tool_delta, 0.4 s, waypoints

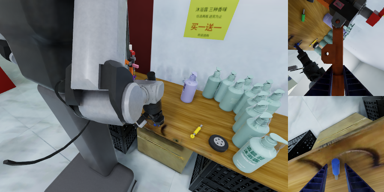R 76 570 440, 15 98 9, -57 1 82, 37. L -133 303 702, 94 30 -14, 33 -77 55, 22. Camera 585, 1 64 77, 100 -1 0

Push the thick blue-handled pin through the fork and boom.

R499499502500500500463 L500500500500500500478
